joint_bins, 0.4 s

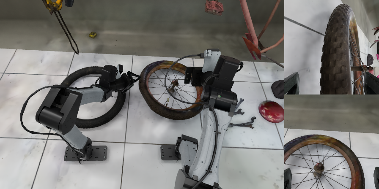R joints -19 50 66 -49 -16 -11, 268 -272 330, 85 1 -52, 2 -100 1, 98. L joints -23 95 41 21 28 -58, 359 -2 111, 50 -72 -48, 6 -53 85, 75. Camera -140 -39 867, 48 0 -88, -1 -100 0

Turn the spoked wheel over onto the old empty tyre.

128 128 128 128 128 128 255 119 142 131 142 120 123 193
